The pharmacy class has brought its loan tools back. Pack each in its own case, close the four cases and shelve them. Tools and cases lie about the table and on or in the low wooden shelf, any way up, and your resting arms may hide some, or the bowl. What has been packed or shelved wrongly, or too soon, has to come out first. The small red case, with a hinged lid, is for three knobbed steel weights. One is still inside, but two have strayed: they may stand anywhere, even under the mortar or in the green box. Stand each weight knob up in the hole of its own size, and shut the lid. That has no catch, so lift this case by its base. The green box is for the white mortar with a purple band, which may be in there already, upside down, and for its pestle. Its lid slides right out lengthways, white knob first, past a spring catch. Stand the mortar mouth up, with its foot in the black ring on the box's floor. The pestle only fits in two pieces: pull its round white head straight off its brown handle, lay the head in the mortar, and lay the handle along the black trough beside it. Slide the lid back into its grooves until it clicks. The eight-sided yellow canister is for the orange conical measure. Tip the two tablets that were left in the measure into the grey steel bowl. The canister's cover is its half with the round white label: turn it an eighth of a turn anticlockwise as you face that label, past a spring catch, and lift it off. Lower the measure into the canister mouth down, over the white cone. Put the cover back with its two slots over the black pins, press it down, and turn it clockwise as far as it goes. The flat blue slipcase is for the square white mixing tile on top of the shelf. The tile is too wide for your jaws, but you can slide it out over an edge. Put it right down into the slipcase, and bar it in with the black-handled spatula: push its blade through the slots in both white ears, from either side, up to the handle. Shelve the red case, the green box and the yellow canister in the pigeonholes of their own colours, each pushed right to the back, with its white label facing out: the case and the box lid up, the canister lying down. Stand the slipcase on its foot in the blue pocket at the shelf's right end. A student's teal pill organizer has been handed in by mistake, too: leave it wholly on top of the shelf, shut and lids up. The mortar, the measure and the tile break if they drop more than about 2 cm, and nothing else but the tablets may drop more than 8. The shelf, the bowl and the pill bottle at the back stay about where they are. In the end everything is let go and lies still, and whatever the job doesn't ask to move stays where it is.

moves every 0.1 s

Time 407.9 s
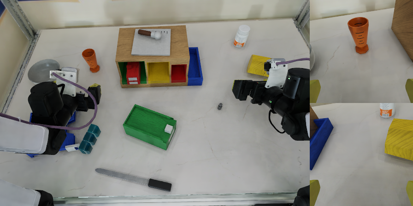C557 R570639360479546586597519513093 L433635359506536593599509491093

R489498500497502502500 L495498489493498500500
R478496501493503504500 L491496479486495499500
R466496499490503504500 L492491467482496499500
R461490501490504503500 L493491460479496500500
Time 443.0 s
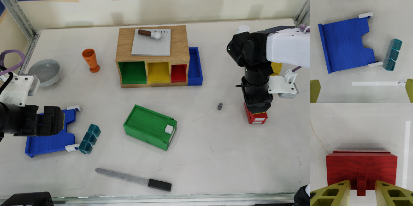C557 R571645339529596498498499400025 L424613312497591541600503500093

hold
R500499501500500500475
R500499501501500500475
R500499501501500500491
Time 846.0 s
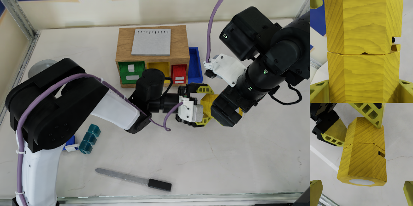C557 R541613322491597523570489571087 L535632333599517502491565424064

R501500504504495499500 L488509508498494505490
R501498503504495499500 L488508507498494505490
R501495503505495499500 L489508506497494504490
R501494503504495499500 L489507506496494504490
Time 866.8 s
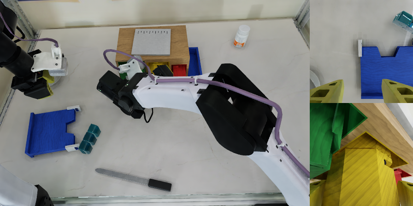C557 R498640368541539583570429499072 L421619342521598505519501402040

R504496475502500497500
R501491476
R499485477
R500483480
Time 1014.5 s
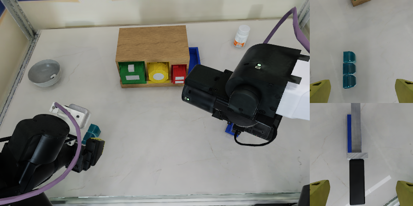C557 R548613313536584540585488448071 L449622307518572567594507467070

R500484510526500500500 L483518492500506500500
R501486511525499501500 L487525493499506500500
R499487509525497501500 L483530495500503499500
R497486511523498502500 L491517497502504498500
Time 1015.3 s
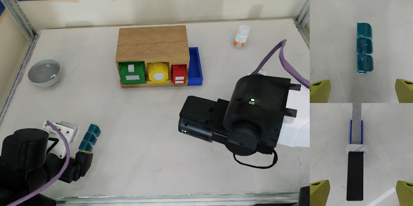C557 R547615310537578551586492450071 L439639304515576563595506470070

R502489523516499503500 L505499511507503497500
R503490523516499502500 L506496513508503497500
R504491522515500502500 L507496514507503497500
R503489521515499502500 L506495512506502497500
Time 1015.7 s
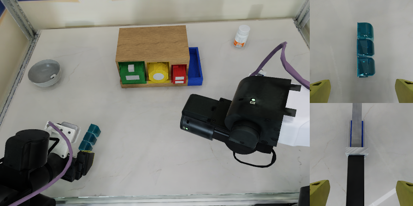C557 R548617312536578551586493449071 L439641306516575564595505471070

R502486520515499502500 L506496511505502498500
R502485519515499502500 L506497511505502498500
R502484518515499502500 L506499511505502498500
R502485518515500502500 L506497510505502498500
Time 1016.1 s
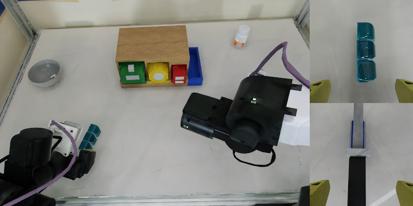C557 R548617313535578552586494450071 L439644307515576563596505471070

R502485518515500502500 L506494509506502498500
R502486516513500501500 L505491508506502498500
R501488513511500499500 L504491507505502498500
R501491510508500498500 L504492506505502498500
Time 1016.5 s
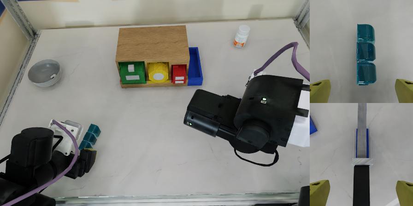C557 R548615315534574558586500450071 L439643308516575564596505471070

R502494507506500498500 L505492505505502498500
R502496504504500498500 L504493505504502498500
R501498502 L503495503503502499500
L502496502503502499500
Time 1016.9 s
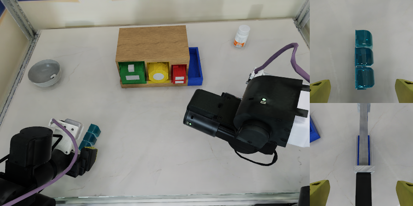C557 R549614317535571561586501450071 L441642309518573566595504469070

L501497501
hold
hold
L499502499
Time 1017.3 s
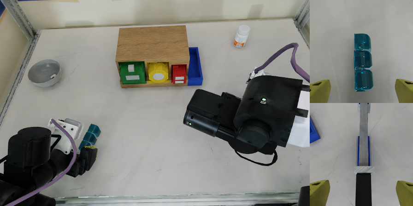C557 R549613317535571562586501450071 L441641309519572567595504468070

L499502500
hold
hold
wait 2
R502508505499499500500
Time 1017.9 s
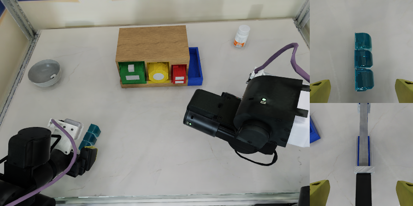C557 R549614317535571562586501450071 L441642309519572567595505469070

R503515510498497500500
R503515509498497501500
R502514511499497502500
R499511511500498504500
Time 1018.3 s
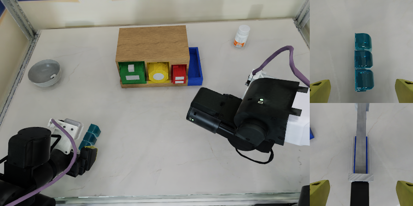C557 R551618320537571560587497450071 L441642309519572567595505469070

R499510511501498504500
R499509510501498504500
R498507509501498504500
R499506509501499505500
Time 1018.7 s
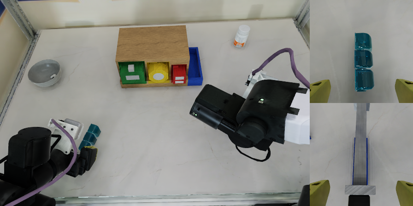C557 R553621322537571561587497450071 L441642309519572567595505469070

R497504507501499505500
R498505506501499504500
R499505506501499504500
R501506507501500504500
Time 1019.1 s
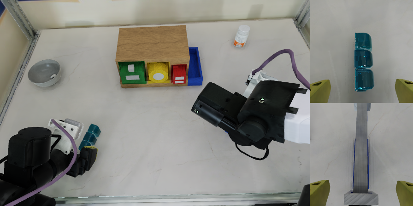C557 R553623323536570561587498450071 L441642309519572567595505469070

R500504506501500504500
R497501504501499504500
R496500503501499504500
R496500502501499504500
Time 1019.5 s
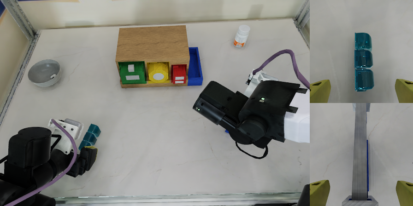C557 R554624324537570561586498450071 L441642309519572567595505469070

R497500502500499504500
R497500502500499504500
R497500501500499503500
R498501501
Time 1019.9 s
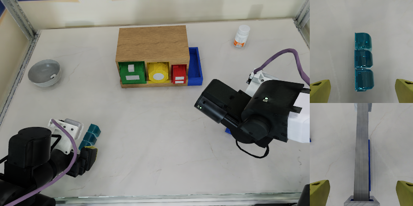C557 R554623325535571561587500450071 L441642309519572567595505469070

hold
hold
hold
hold
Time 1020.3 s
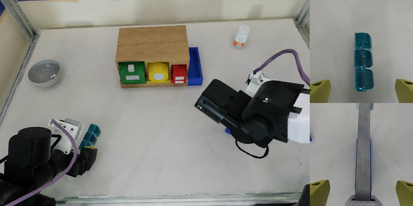C557 R553624325534572561587501451071 L441642309519572567595505469070

hold
R500499500500501500460
R500500499500501500460
R500499500500501500460
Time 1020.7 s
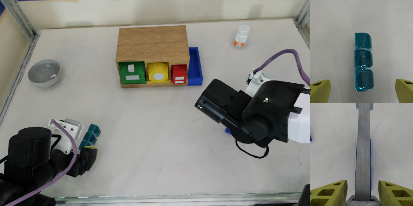C557 R553624325534572561587501451030 L441642309519572567595505469070

R499499500501501500468
R500499500501501500473
R500499500501501500473
R500499500501500500473
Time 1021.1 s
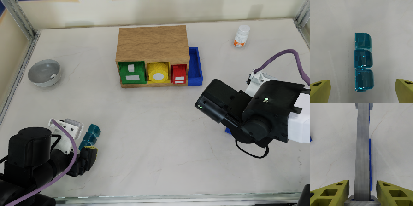C557 R553624325534572561587501451028 L441642309519572567595505469070

R499485501500498498490
R499471501499496497490
R492463510500488496490
R487460519503480495490
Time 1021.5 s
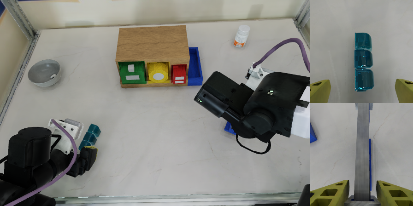C557 R551619325531573561589500455028 L441642309519572567595505469070

R484463525504475494490
R482463529506474496490
R475457534509473499490
R471452536511472502490
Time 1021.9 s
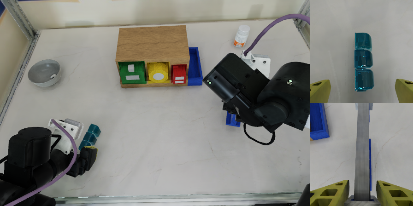C557 R550615330523573564596493474028 L441642309519572567595505469070

R469448539512472504490
R469445541514473505490
R472452548515481506490
R474459554516488507490
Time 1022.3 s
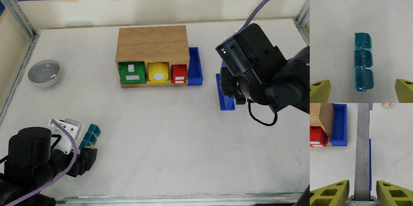C557 R545607339507572569600494497028 L441642309519572567595505469070

R477466549515493507490
R478472552515495506490
R478471555516496507490
R480468551516497507490
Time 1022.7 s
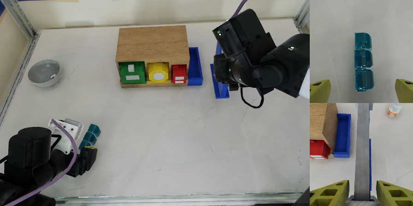C557 R543608350506571570600493499028 L441642309519572567595505469070

R480465555518498508490
R480464557519498508490
R482464551518498508490
R478468546518498508490
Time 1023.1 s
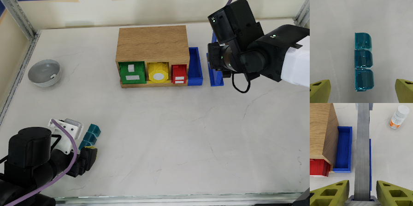C557 R541609359506568573600493499028 L441642309519572567595505469070

R474470540517498508490
R475469535516498508490
R474472531516498508490
R474473527516499508490
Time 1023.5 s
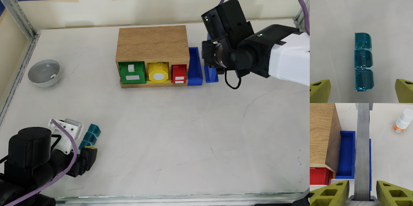C557 R538611365505567574600494499028 L441642309519572567595505469070

R474473525516499508490
R475476523515499507490
R479475521515499507490
R482475520515500507490
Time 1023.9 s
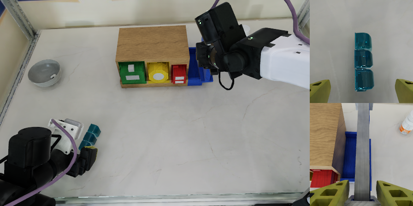C557 R535613366503566575600495500028 L441642309519572567595505469070

R485475519514500507490
R485479518513500506490
R486484516512500506490
R486487515512500505490
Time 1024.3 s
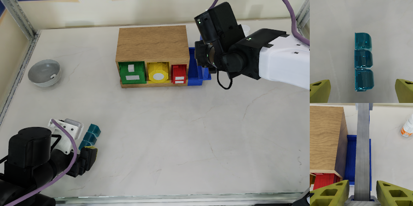C557 R534613367502565576600496500028 L441642309519572567595505469070

R487486514512500505490
R487483514511501505490
R488480515512501505490
R488479515512501505490
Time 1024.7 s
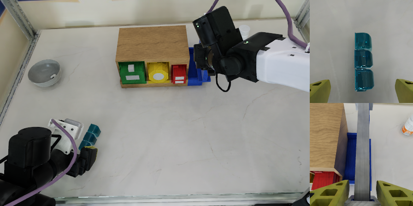C557 R533614367503565576600495501028 L441642309519572567595505469070

R488478515512501506490
R488478515512501506490
R489479515511500506490
R491481513509500505490
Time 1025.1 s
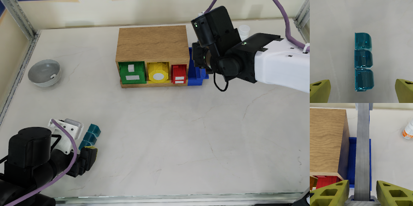C557 R532613368502562579600496500028 L441642309519572567595505469070

R493483511508500505490
R494486509506500504490
R495489507505500503490
R497492504503500502490
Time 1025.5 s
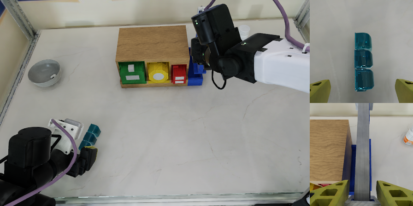C557 R531610370501558582600499499028 L441642309519572567595505469070

R498494503
R498496501
R499497501
R499498500
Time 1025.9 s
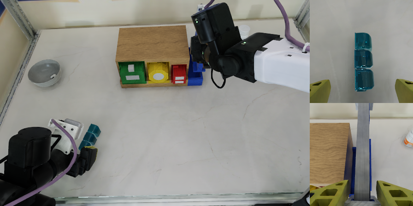C557 R531609371501557582600500499028 L441642309519572567595505469070

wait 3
R497501500500499501490
R494502500
R492503500501498502490
R492503500501499502490
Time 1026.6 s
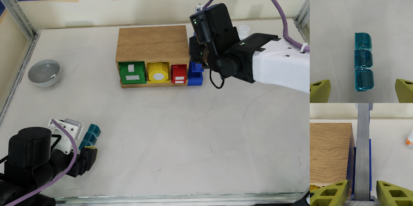C557 R529609371500556583600500500028 L441642309519572567595505469070

R493504500502499503490
R494507500501499503490
R494511499
R496516498
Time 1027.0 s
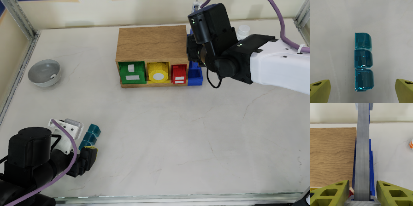C557 R527608372498554584600502501028 L441642309519572567595505469070

R498520497
R498522496
R499520495
R499521495
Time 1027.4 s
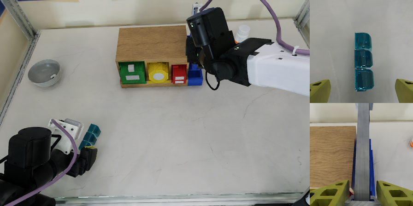C557 R527610372498553585600502500028 L441642309519572567595505469070

R499522495
R499523495
R499522494
R499522493497498501490
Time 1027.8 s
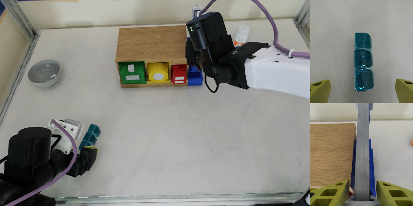C557 R527613372499553585600502500028 L441642309519572567595505469070

R499521491497498501490
R499521491497498501490
R499519489497499501490
R500516487
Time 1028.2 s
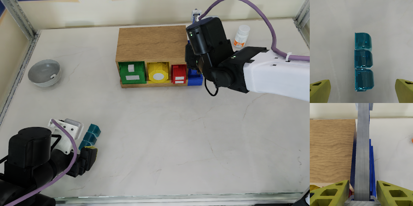C557 R527615371498553585600502500028 L441642309519572567595505469070

R500514486
R500513485
R500510484
R501508484
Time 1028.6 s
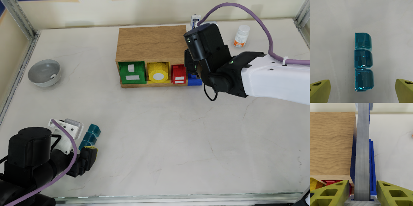C557 R527618369499554584600501500028 L441642309519572567595505469070

R501506488496499502490
R501507489493498502490
R501507492490498502490
R502508495487498501490
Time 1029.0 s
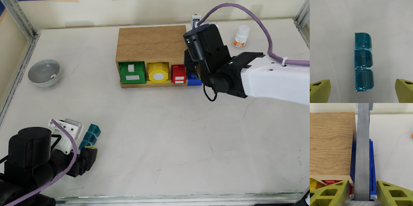C557 R527617369500555584600501500028 L441642309519572567595505469070

R501509495488497501490
R501513496487497501490
R500516497486497501490
R499516497486497501490
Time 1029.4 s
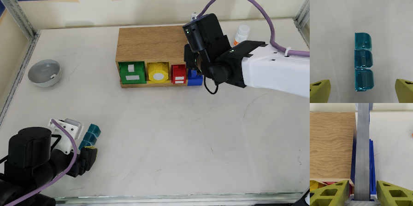C557 R527616371499559580600501500028 L441642309519572567595505469070

R500517497487497502490
R500518498487498502490
R500518498488498502490
R500519499489498502490
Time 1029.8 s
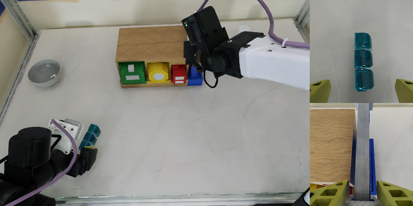C557 R527617373499564577600501500028 L441642309519572567595505469070

R500519498491498502490
R500517498492498502490
R500517499492498502490
R501516500492498502490
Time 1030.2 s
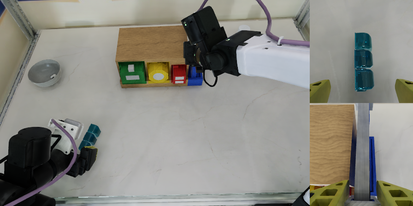C557 R527619374499565576600501500028 L441642309519572567595505469070

R501516500493498502490
R501514498493498502490
R501512497494499502490
R501510497495499502490
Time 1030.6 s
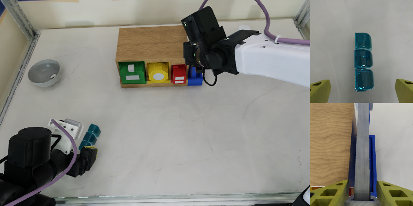C557 R527621374499567574600501501028 L441642309519572567595505469070

R501509496495499502490
R501509496495499502490
R501509496495499502490
R500508496496499501490
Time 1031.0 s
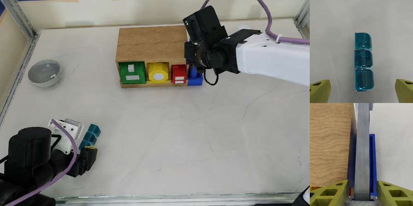C557 R527621375498568573600502501028 L441642309519572567595505469070

R499507496497499501490
R499506496497499500490
R500506496
R500506496
R500506496
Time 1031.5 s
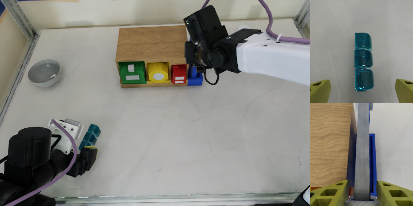C557 R527621375497568573600503501028 L441642309519572567595505469070

R500506496
R500505496
R501505496
R501506497
R501505497
R501505497
R501505497
R501505497
R501505497
R501505497
R501505497
R501505497
R501505497
R501504497 L503504507501498500500
R501504498499500500490 L505509515502496499500
R501504498499500500514 L506514519502496500500
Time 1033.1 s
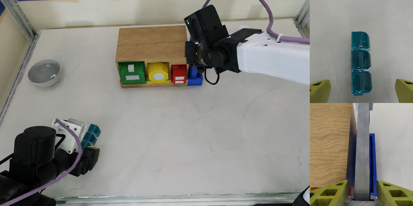C557 R528621375497568573600503501028 L442645310519574565595504468070

R501504497499500500514 L505513522504495500500
R501501487498501499513 L504506524506496499500
R504494483502504497500 L504501524508497499500
R504488486504504497500 L503496521508498499500
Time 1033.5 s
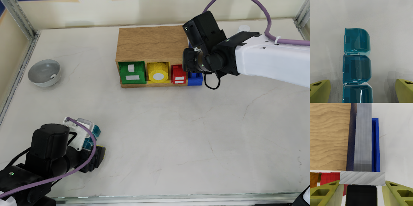C557 R527626370495574567600505502040 L443651313517576563595504469070

R505476488507504498500 L502495517507498499500
R508463494510504499500 L500497514506498499500
R509458496512504499500 L499500511504499500500
R509460498512504499500 L498502508
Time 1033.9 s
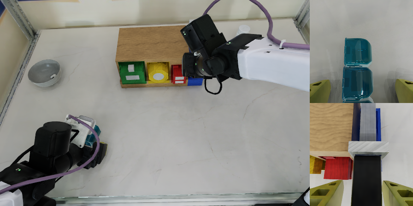C557 R526626365495576564600505502040 L444652316518574565595504470070

R509465501511504498500 L499499507503499500500
R509468504510503498500 L500497506503500500500
R509468506510503498500 L500496504
R507464507511502498500 L499497503
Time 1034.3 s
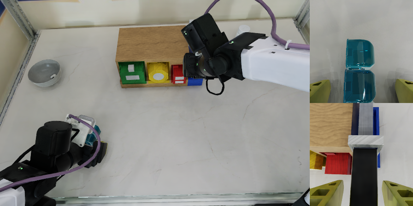C557 R526624363495577564600504502040 L444653317517574565595504470070

R506460508512502499500 L499497503
R505459510513502500500 L500498503
R504460511513502500500 L500498502
R503461512513502500500 L501498501
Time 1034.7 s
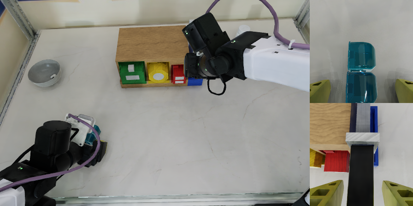C557 R527623362496577563600504502040 L443652318517573566596504471070

R503462512513502500500 L500499500
R503462513513502500500
R503462513514502500500
R503465512513502500500
